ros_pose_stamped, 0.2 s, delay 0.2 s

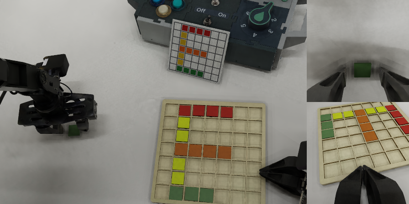R 190 -93 18, 23 81 -54, 96 -28 -1, 0. L 276 302 14, 0 0 -100, 10 -99 0, 46. Camera 0 4 729, 42 16 -89, 7 -99 -14
right_pose: {position: {x: 0.1905, y: -0.0926, z: 0.0184}, orientation: {x: -0.705, y: -0.525, z: -0.379, w: 0.291}}
right_gripper: {position: 0.0000}
left_pose: {position: {x: 0.2765, y: 0.3023, z: 0.0138}, orientation: {x: 0.999, y: 0.052, z: 0.000, w: 0.001}}
left_gripper: {position: 0.0464}

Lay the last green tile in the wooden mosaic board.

right_pose: {position: {x: 0.1904, y: -0.0935, z: 0.0155}, orientation: {x: -0.708, y: -0.526, z: -0.373, w: 0.288}}
left_pose: {position: {x: 0.2770, y: 0.3042, z: 0.0138}, orientation: {x: 0.999, y: 0.053, z: 0.002, w: 0.001}}
left_gripper: {position: 0.0442}
